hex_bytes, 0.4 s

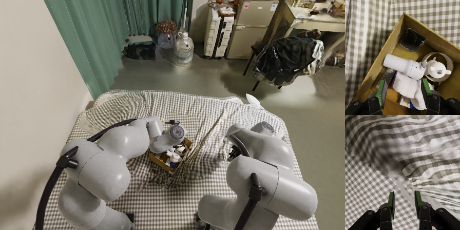R 360 1085 437, -27 96 -4, 48 17 86, 37. L -7 1082 523, -11 95 31, 99 11 3, 62. Camera 1215, 1 83 56, 100 -1 0

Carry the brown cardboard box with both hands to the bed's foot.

A9380881D83280380092D6F877879D8067D856E4A2
